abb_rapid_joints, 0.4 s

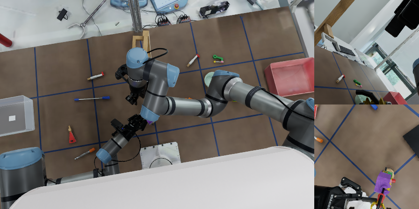R joints 39 -17 100 -138 133 19, 364 54 426, -27 13 -95, 60 -75 -27, 48. L joints -3 -107 -112 -174 -55 307, 302 33 322, 59 -79 -17, -50 -52 70, 33. Camera 155 -8 1347, 18 -3 -98, -18 -98 -1
T_ROB_R: MoveAbsJ [39.2,-17.4,100.2,-137.6,133.2,19.2], vmax, fine, tool0;
T_ROB_R: g_MoveTo 47.6;
T_ROB_L: MoveAbsJ [-2.9,-106.9,-111.5,-174.3,-55.0,307.1], vmax, fine, tool0;
T_ROB_L: g_MoveTo 33.2;

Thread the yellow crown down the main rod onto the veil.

T_ROB_R: g_MoveTo 47.7;
T_ROB_L: MoveAbsJ [0.5,-111.3,-102.9,-189.1,-47.7,346.8], vmax, fine, tool0;
T_ROB_L: g_MoveTo 0.0;
